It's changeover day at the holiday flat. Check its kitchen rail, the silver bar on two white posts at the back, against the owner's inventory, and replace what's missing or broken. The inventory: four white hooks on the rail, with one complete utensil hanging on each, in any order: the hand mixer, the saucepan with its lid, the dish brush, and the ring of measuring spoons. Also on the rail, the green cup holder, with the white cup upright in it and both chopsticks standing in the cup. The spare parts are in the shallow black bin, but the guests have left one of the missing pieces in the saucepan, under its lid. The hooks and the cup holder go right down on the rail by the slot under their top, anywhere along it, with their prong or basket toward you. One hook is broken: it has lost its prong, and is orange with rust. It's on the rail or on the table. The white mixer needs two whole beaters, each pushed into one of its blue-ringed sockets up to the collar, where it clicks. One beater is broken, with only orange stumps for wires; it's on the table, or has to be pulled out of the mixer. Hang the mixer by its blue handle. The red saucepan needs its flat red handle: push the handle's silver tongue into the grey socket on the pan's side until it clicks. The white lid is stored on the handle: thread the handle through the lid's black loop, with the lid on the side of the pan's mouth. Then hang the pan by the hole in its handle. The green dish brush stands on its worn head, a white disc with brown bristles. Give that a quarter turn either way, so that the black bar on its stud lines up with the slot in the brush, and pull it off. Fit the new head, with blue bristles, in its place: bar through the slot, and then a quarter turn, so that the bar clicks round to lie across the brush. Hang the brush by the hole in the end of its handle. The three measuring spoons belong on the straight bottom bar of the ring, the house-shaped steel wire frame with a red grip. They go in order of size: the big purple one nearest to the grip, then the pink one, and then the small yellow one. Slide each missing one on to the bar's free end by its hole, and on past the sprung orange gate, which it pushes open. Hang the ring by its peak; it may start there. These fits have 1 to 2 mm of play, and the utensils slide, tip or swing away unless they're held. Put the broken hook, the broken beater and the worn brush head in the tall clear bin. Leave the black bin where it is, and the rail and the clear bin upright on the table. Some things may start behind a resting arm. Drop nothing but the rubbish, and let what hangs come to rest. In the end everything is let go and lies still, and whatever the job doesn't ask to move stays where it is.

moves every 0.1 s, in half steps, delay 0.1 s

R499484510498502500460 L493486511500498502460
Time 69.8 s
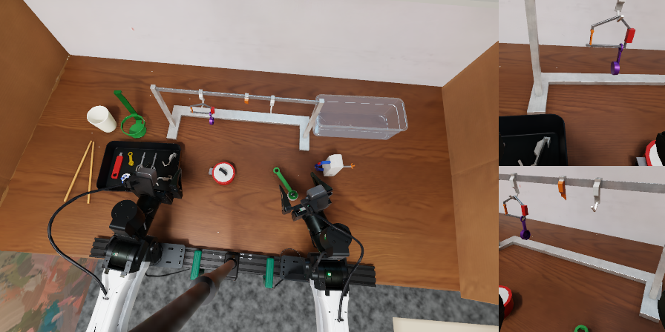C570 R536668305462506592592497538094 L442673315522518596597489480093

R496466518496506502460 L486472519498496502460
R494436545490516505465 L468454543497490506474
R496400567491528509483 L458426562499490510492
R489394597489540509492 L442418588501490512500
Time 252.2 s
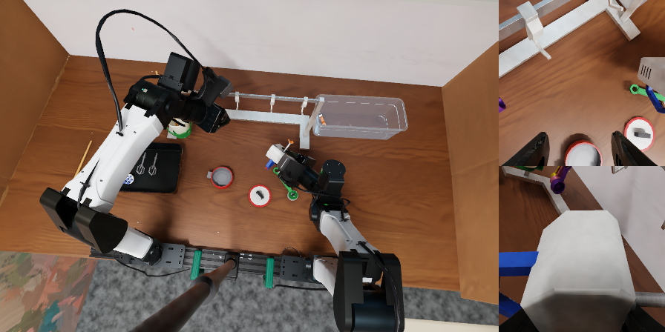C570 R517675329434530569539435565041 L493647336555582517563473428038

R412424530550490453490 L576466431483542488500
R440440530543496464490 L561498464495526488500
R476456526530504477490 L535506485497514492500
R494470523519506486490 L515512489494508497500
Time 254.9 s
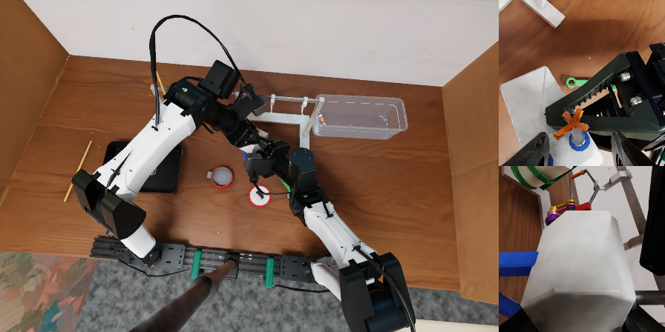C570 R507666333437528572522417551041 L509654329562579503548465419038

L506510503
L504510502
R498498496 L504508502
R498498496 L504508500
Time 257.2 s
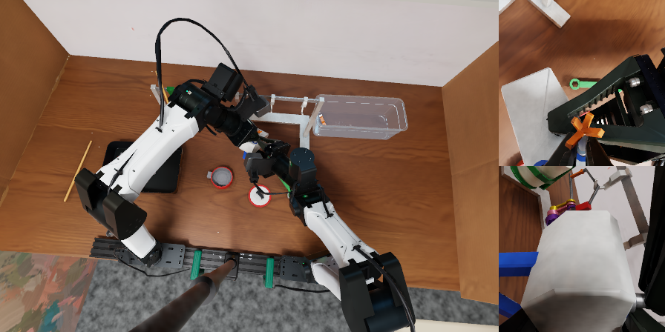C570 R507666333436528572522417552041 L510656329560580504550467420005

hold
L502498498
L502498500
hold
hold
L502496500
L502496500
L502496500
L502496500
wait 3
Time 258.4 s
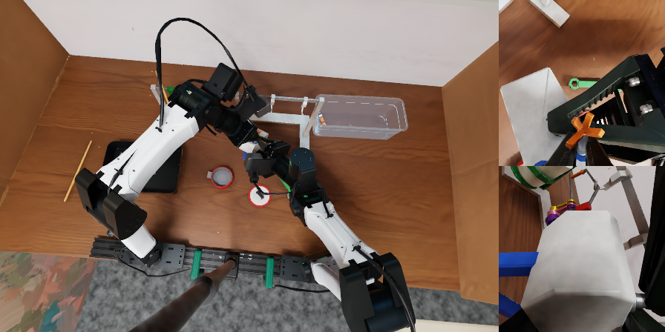C570 R507666333436528572522417551041 L510656329560580504550466420005

R500508498498500498490 L504494504502500496496
R500514496494500499490 L507490505504500496496
R499522492492498497490 L509486507505500493496
R497528490490498497490 L509480511509500491496
R495534488488496497490 L509474515511500491496
R493542485486494497490 L512470517513500489496
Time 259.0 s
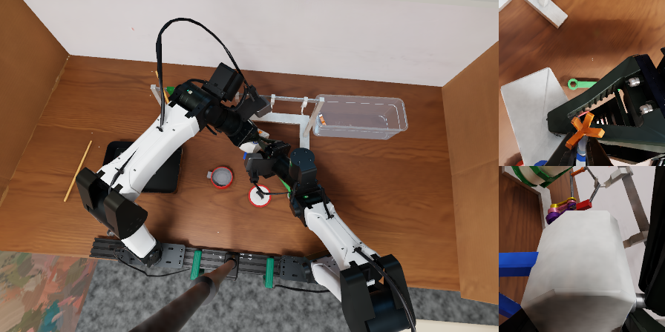C570 R507666333437529573522417552041 L510656329561579503549466420005

R492542483486494497490 L510470517511498491496
R490540483486494497490 L509470515511498491496
R490540483486492497490 L509470515511498491496
R490540483486492497490 L509470515511498491496
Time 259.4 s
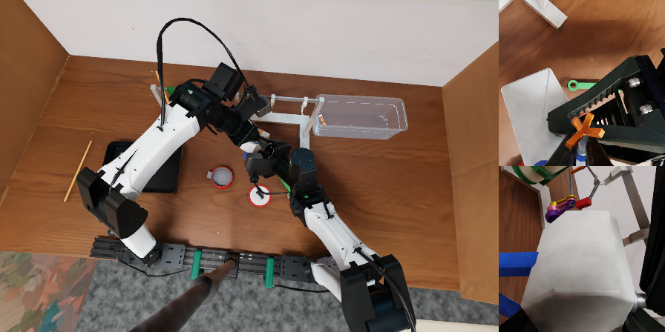C570 R507666333438529573522417552041 L510656329561579503549466420005

R490540483486492497490 L507470515511498491496
R490538483486492497490 L507468515511498491496
R489534485488492499490 L505470512511498493496
R489526487492492499490 L503476508508498495496
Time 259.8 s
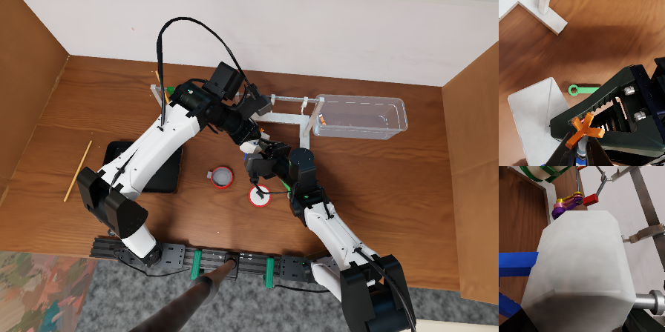C570 R508668333438532572521419554041 L511655330562578504548466419005

R489526487492492499490 L501476508508498495496
R491524487492492499490 L501476508508498495496
R491522489492494501490 L501478506506498495496
R491520489494494501490 L500480504506498495496
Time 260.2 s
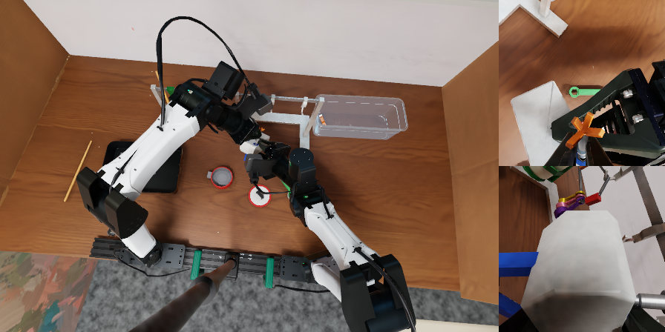C570 R507670332437533570520420556041 L512654331564577507547468418005

R496512496 L496490496
R521508514500512498490 L489502491
R532508525502518496490 L487502491496498504496
R530506523502518496490 L489502491
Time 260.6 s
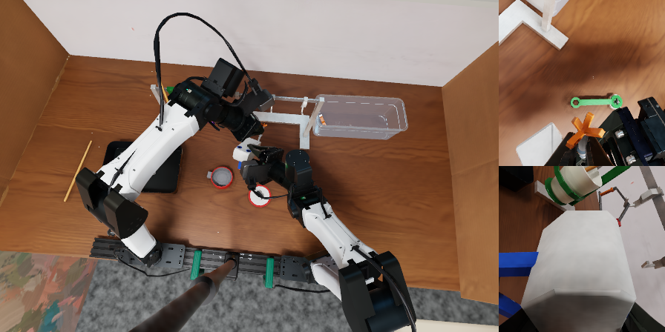C570 R502671328430533563516421560041 L513652332565575507547468418005

R528504521502518496490 L491500495
R522502518502514496490 L494502499
R515500513500510498490 L494506501
R509498507500506498490 L496510500
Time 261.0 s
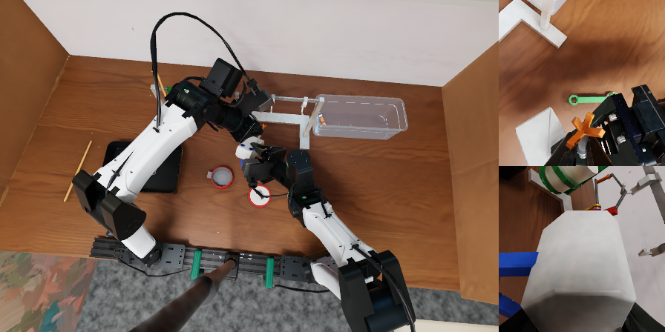C570 R505671330434534567518421558041 L512651331565575508547468418005

R504498504 L496510502
L496508502
L496508502
L498508500
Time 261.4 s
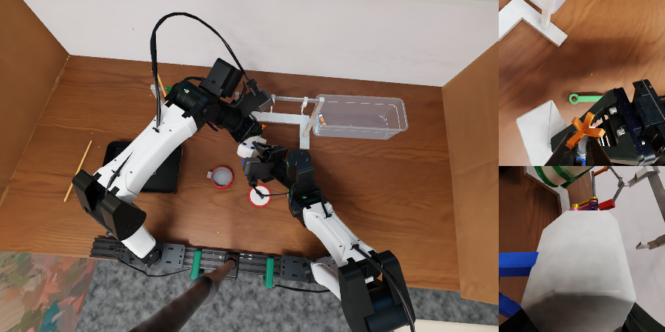C570 R505672331435535568518421558041 L512651331565576508547468418005

R498496500 L498506500
R498494500 L498506500
R498494500 L498506500
R498494502 L500506500
R498492502 L500504500
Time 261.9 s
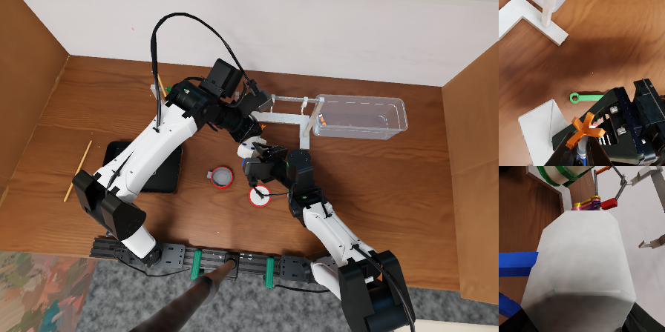C570 R505672330435535568518421559041 L512652331565576508547468418005

R498494502
R498492502
R498492502 L471514495492496505496
R498492502 L443526489487494507496
R498492502 L403522477479484508496
R498492502 L379504471476478506496
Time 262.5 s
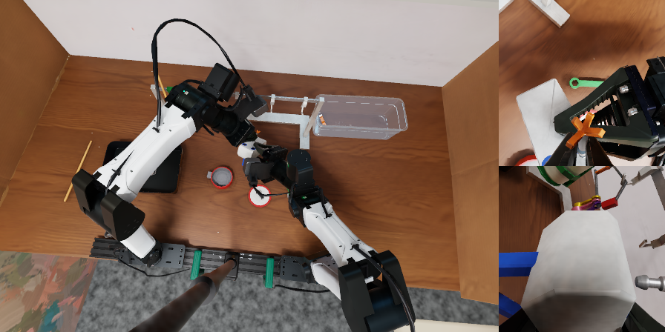C570 R505673330435536567517422560041 L501657328559581503555462425005

R498488504 L394530436457462516496
R500490504 L426566412440450524496
R500494502 L440590397427434533496
L440598393423424539496
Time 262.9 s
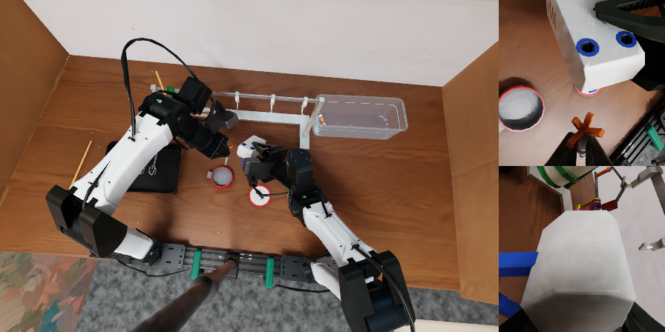C570 R505672330435535567518421559041 L486667315549587490574453451005

L438592393430418547496
L434588394435416552496
L433606410437416558496
L433626426439416560496
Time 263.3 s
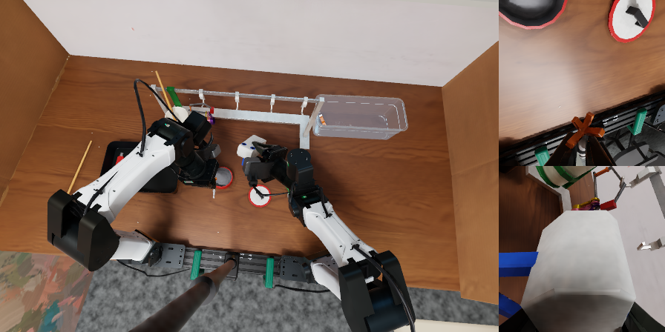C570 R505672331435535567518421558041 L475684296532591472595468502005

L440632439445424557496
L449630448451432553496
L463610465465452539496
L474594478478466526496
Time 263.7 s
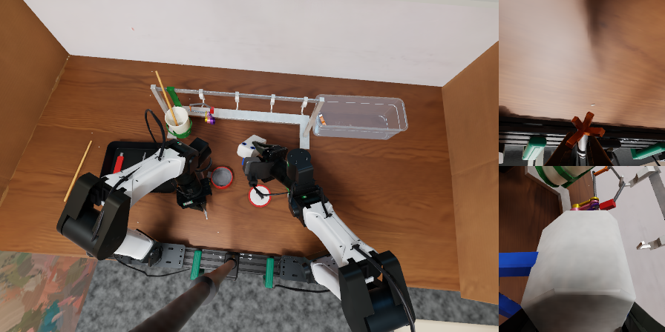C570 R505671331435535568518421558041 L466706286519588456593498537005

L485572491489480515496
L489558493491488511496
L501534510500494504496
L512518525508498499496
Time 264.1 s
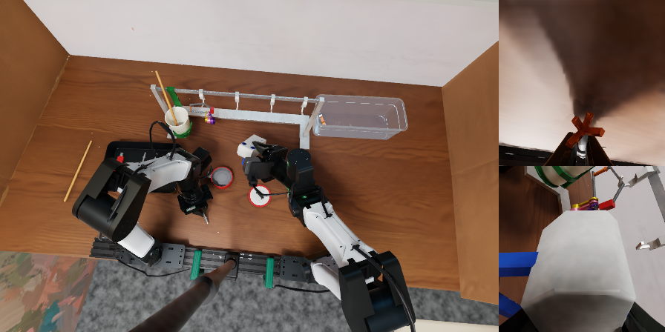C570 R505671331435535568518421558041 L466716286519588456590503544005

L512508523508500497496
L510508521508500499496
L510508521508500499496
L508508521506500499496
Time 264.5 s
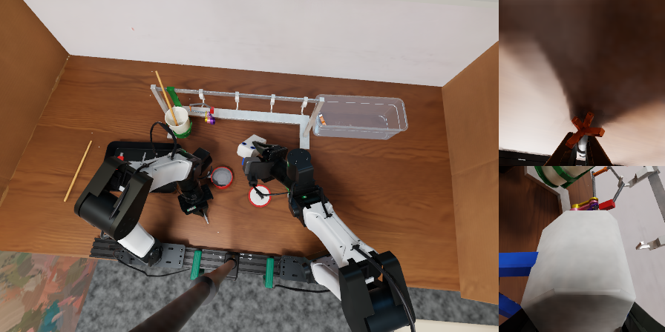C570 R505671331435535568518421558041 L466716286519588456590503544005

L508508521506500499496
L508508521508500497496
L508508521508500497496
L508506519506500499496
L508506519506500499496
L508506519506500499496
L508506519506500497496
L508506519506500497496
L508506519506500499496
L508506517506500499496
L508506519506500499496
L508506519
L506506520
L506506520506500499522
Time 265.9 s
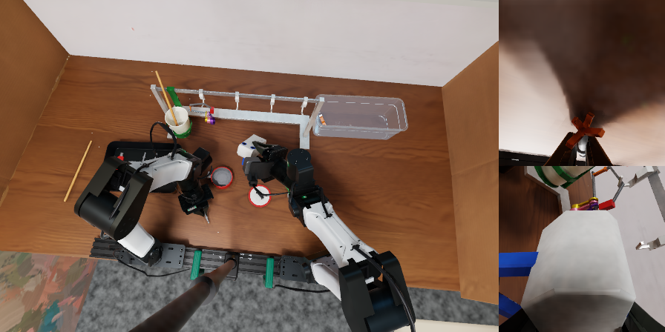C570 R505671331435535568518421558041 L466716286520588456589502545005

L506506518506500499522
L503504512502502500514
L501502506
L501502506
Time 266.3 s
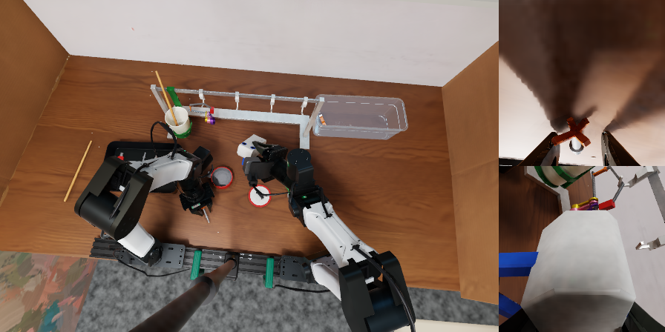C570 R505671331435535568518421558041 L467716288520588458589501545025

L500502504
hold
hold
L500478522508498497500
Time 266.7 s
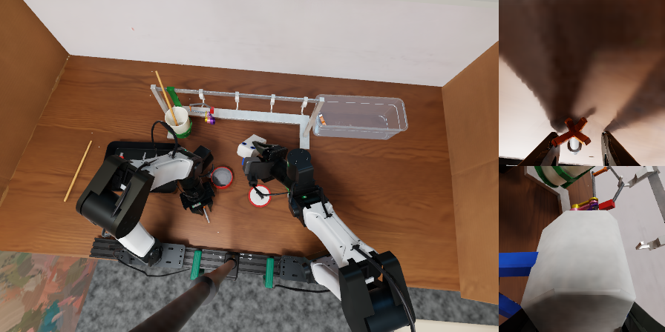C570 R505671331435535568518421558041 L467716288520588458589501545025

L502452544514498495500
L491426557517500492500
L477408556519502492500
L433412556539518490500
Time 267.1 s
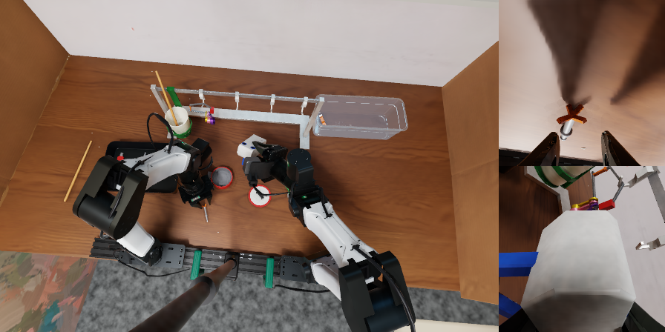C570 R505671331435535568518421558041 L466708296521590463589499546025

L395424556557532489500
L364436573572546497500
L353452578573554509500
L352474588565558524500
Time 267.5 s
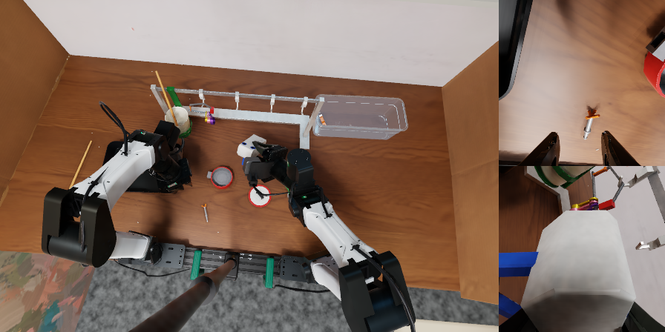C570 R505671331435535568518421558041 L447696311522597495593481532025

L355486600557558533500
L361492585546554538500
L366494575538548541500
L414520542521538530500
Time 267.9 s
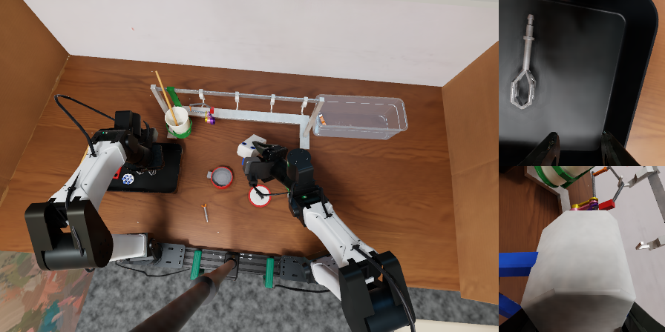C570 R505671331435535568518421558041 L424695329507597522599491507025

L458542520508528517500
L489538495497520506500
L498530478492510501500
L500514478494506501500
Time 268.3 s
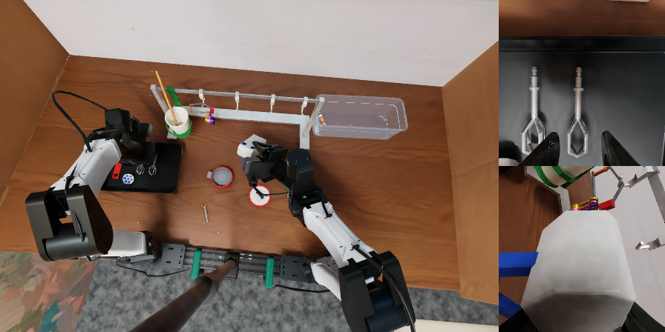C570 R505671331435535568518421558041 L419699334502596527600499496025

L502512480
L502512480
L504512480
L503506486
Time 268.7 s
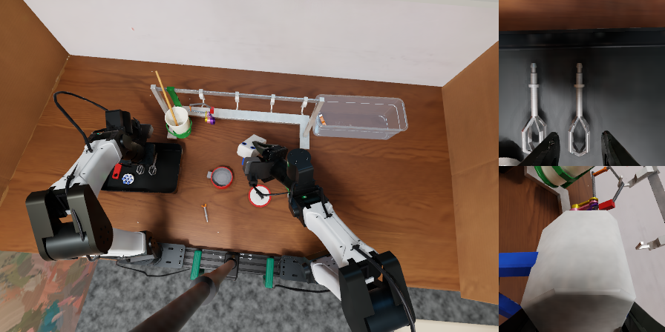C570 R505671331435535568518421558041 L419700332501597525600500495025

L501500492
L500498496
L500496496
L500496498
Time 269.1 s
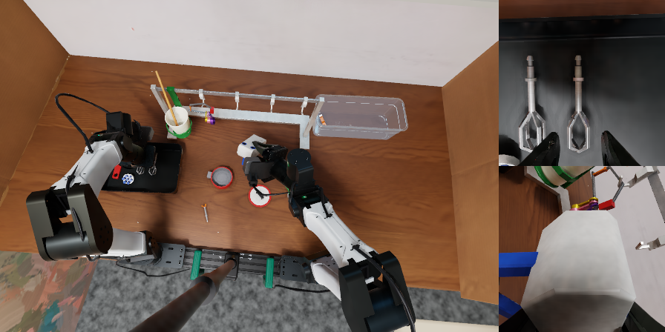C570 R505671331435535568518421558041 L418701331501597525600500495025

L502496498
L502496500
L502496500
hold
hold
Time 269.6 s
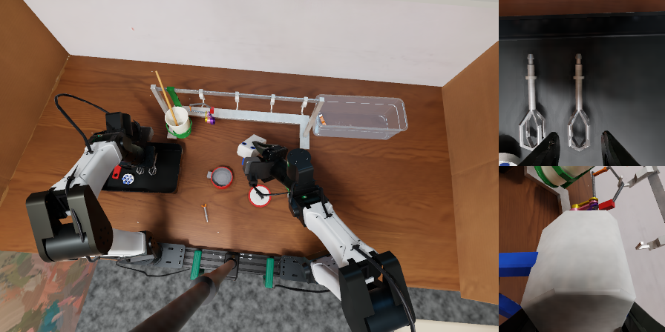C570 R505671331435535568518421558041 L418701331501597525600500495025

hold
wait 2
L498520502
L496540504
L501558508
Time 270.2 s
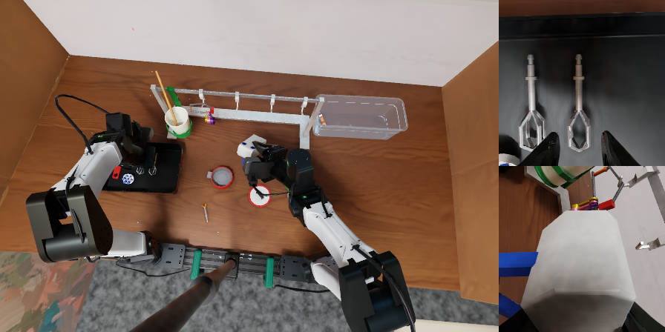C570 R505671331435535568518421558041 L418703332501596528600501495025

L503572508
L502568502492500497500
L502556502494500497500
L500544504
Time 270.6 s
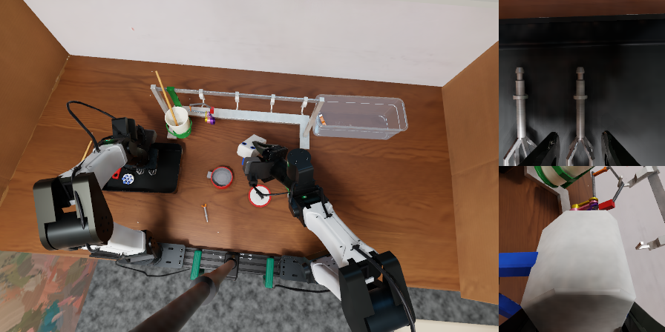C570 R505671331435535568518421558041 L418710333501596527600500495025

L500540504
L502532500494498499500
L502524496494498499500
L502518498
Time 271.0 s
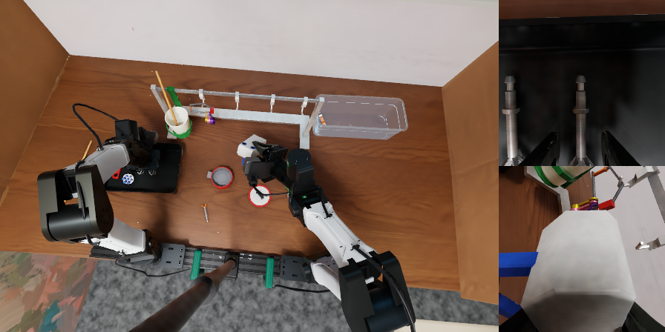C570 R505671331435535568518421558041 L418713334501596527600500495025

L502518498
L502518498
L502518498
L502514498
L502508500
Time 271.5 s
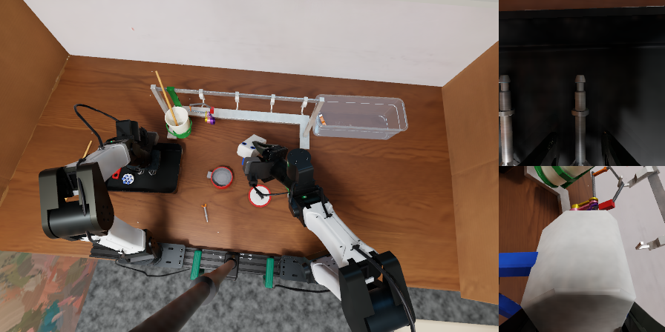C570 R505671331435535568518421558041 L418715334501597525600500495025

L500504500
L500504498
L500504498
L500504498
L500504498
L500504498
L500504498
L500504498
L500504498
L500504498
L500504498500500500475
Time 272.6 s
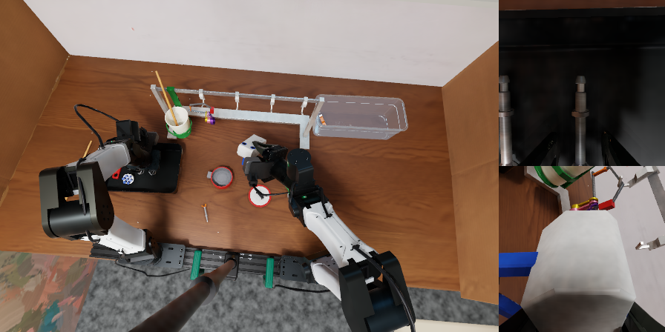C570 R505671331435535568518421558041 L418715334501597525600500496025

L500504498500500500475
L498504496498500502494
L497504494
L497504494
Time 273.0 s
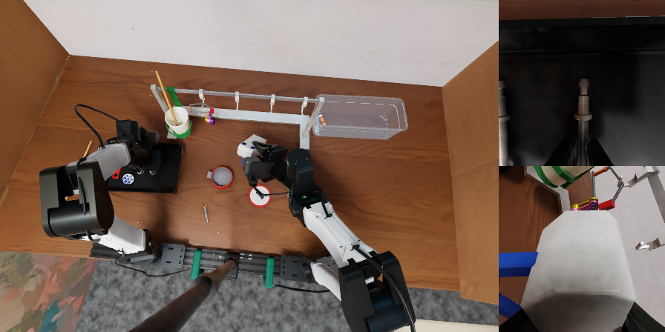C570 R505671331435535568518421558041 L419715335503596526600498495005

L497504494
L497504494
L497504494
L497504494
L497504494
L497504494
L497504494
L497504494
L497504494
L497504494
L497504494
L497504494
L497504494
L497504494
R522472500504500500490 L497462508504500502496
R544442500508500497490 L494420523510500503496
R575436483503496490490 L492384521512500503496
R588436470499490484490 L491352529522500504496
R584454454492482477490 L517350510536514503496
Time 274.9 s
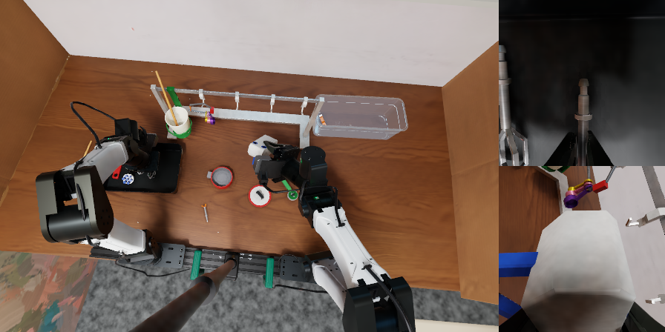C570 R519667328440543568518425563041 L419707330502598519600499496005

R571466447489474473490 L546368476542528502496
R549488439479466466490 L587396468559552505496
R534508435470462461490 L622420473569574510496
R503532419462456453490 L639434485575584511496
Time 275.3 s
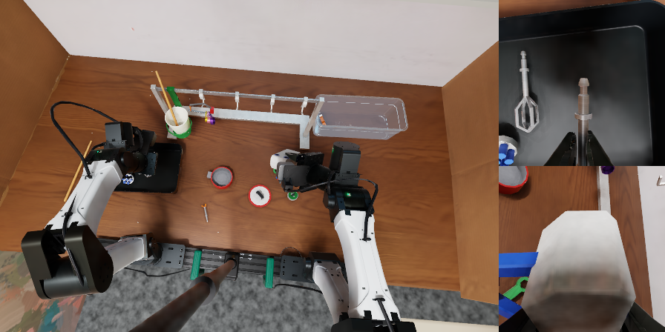C570 R530667315444567549500441581041 L428692326503589545597508477005

R486554409451454446490 L641442483575588511496
R473568402446456441490 L639448481574588513496
R471574406444462439490 L639452479572588515496
R485564427453476448490 L640454477572588517496
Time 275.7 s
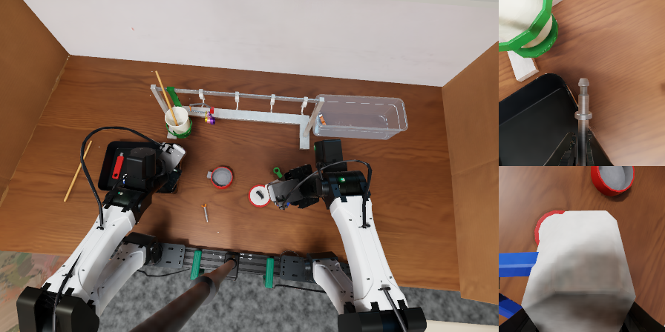C570 R524678297458590510465473590041 L451686324526565572577531444005

R497552444462488457490 L638456475574588517496
R505530471477498474490 L638456473574588519496
R507514487487502485490 L638458469574588521496
R505506493491504491490 L639462463576590523496
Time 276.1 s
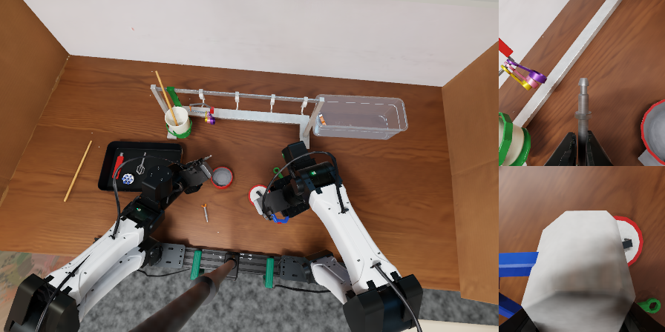C570 R523684291472596497456491589041 L473680322555536575547561436005

R503504494491502495490 L641466459578590523496
R501504492491500495490 L640468455581594525496
R501504492492500497490 L640472449581594525496
R499504494494500497490 L636458449588598520496
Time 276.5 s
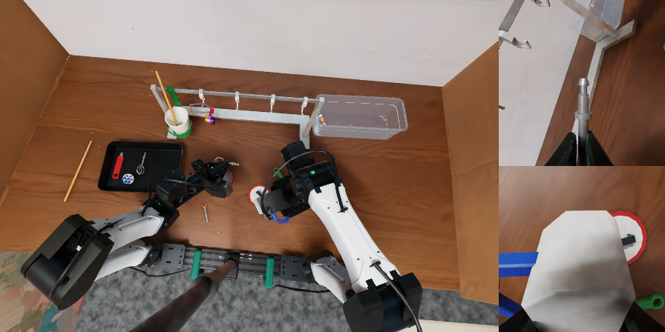C570 R524684290474596495457493590041 L493681318581521555513585449005

R500502496 L634442451593600511496
L607456438587592508496
L579468422579582505496
L557470418558560499496
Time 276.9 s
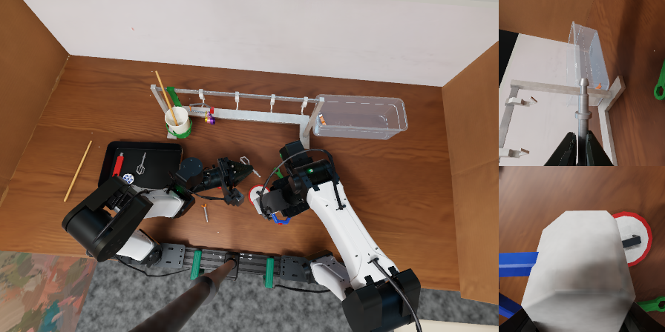C570 R524684290475597494457495590041 L510682310597516520487598485005

L547462427542540494496
L536460452527524491496
L522462476517514492496
L511464491513510491496
